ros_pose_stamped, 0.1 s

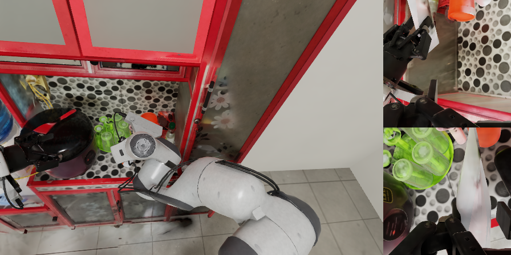R 520 27 275, 53 10 -84, -31 -90 -30, 42. L 447 260 415, 61 -69 -38, 75 66 -1, 88. Camera -2 -12 1095, 59 -21 -78, -13 -98 17
right_pose: {position: {x: 0.5202, y: 0.0267, z: 0.2745}, orientation: {x: -0.940, y: 0.195, z: -0.259, w: 0.109}}
right_gripper: {position: 0.0423}
left_pose: {position: {x: 0.4472, y: 0.2598, z: 0.4147}, orientation: {x: 0.338, y: 0.758, z: -0.231, w: 0.508}}
left_gripper: {position: 0.0876}

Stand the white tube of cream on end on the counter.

right_pose: {position: {x: 0.5358, y: 0.0396, z: 0.2452}, orientation: {x: -0.929, y: 0.190, z: -0.315, w: 0.039}}
right_gripper: {position: 0.0028}
left_pose: {position: {x: 0.4472, y: 0.2598, z: 0.4146}, orientation: {x: 0.338, y: 0.758, z: -0.231, w: 0.508}}
